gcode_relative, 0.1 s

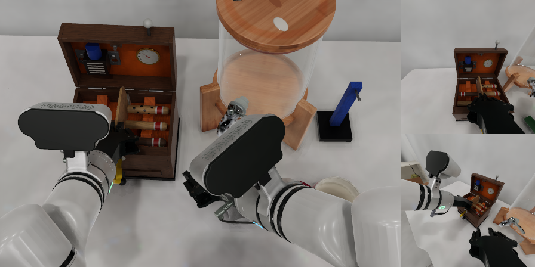R 345 -3 170, 52 43 -74, 64 -77 0, 29. L 436 126 131, 74 -7 -66, -9 -100 1, 4. Camera 111 6 768, 44 -2 -90, -4 -100 0

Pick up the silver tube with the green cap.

T1 G91 G1 X0.0 Y0.0 Z0.0 A0.0 B0.0 C0.0 S30.0
T2 G91 G1 X-0.1 Y-0.2 Z-3.3 A0.0 B0.0 C0.0 S0.0
